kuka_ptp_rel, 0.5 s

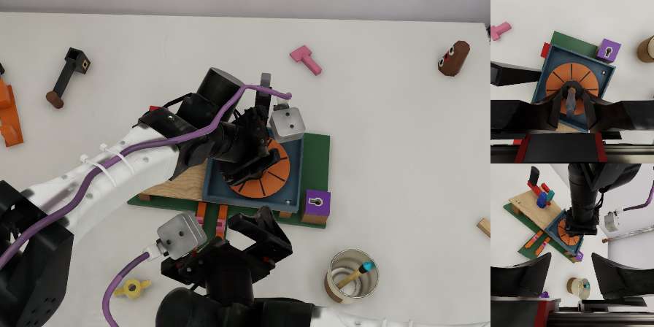R joints 79 91 62 -16 67 0, 222 0 186, 95 9 -29, 27 -72 64, 89. L joints -36 113 86 -23 24 32, 372 -32 95, 22 -68 -70, -96 -26 -6, 44. Camera -12 22 863, 44 -4 -90, -1 -100 4

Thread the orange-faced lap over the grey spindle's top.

R: GRIP(91.0)
L: PTP_REL {A1 0.16, A2 -0.57, A3 0.19, A4 -0.98, A5 -0.21, A6 0.06}
L: GRIP(54.4)
